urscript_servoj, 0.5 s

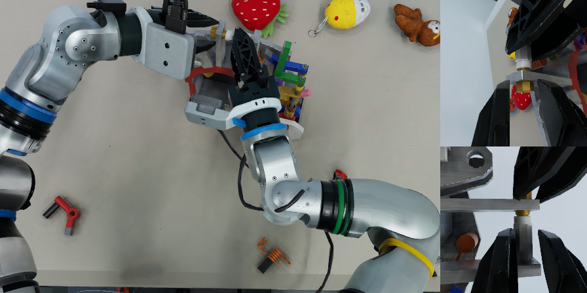R joints -77 -49 72 -32 -16 69 -5, 393 -67 249, 96 24 15, -17 5 98, 22. L joints -88 51 -52 28 -15 -13 -51, 401 -27 257, 37 -82 -43, -56 17 -81, 23. Camera 80 -42 663, 36 0 -93, 0 -100 0
servoj([-1.3362, -0.8548, 1.2640, -0.5509, -0.2787, 1.1980, -0.0909]) # right
rq_move(186) # right
servoj([-1.5399, 0.8870, -0.9139, 0.4839, -0.2688, -0.2223, -0.8862]) # left
rq_move(182) # left

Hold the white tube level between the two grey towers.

servoj([-1.3072, -0.8935, 1.2732, -0.6436, -0.2906, 1.2241, -0.0921]) # right
rq_move(188) # right
servoj([-1.5237, 0.9521, -0.9033, 0.3969, -0.2942, -0.1620, -0.8838]) # left
rq_move(188) # left
